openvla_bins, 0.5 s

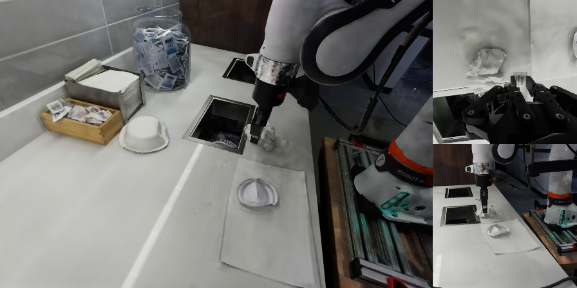R 109 -21 577, -11 75 65, -39 57 -72, 26. Camera 416, 10 -74 -66

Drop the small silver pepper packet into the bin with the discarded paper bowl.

124 119 130 128 128 128 0
